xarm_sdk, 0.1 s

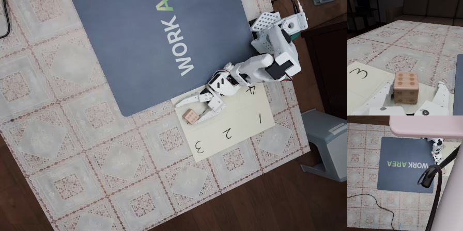R 268 117 19, 88 40 -24, 41 -91 0, 55. Camera 398 -40 622, -15 21 -97, -90 38 22
arm.set_servo_cartesian([267.8, 117.1, 18.8, -179.9, -76.0, 24.1])
arm.set_gripper_position(403)

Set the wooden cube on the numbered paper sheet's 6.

arm.set_servo_cartesian([267.3, 116.2, 18.8, -179.9, -76.0, 24.0])
arm.set_gripper_position(407)
